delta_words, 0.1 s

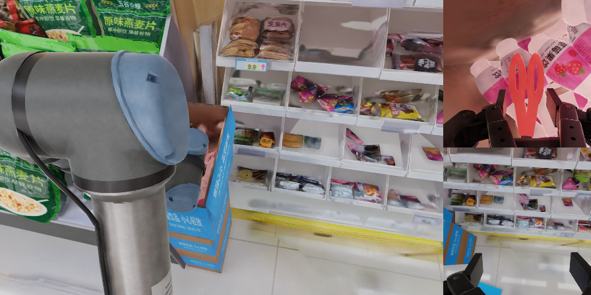R 371 324 253, 4 87 49, 99 1 -11, 88. L -185 900 378, -26 96 -8, 60 23 76, 44. Camera 900, -5 84 54, 100 6 0

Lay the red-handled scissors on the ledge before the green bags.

L left 1 down 5 near 1 tipaway 0
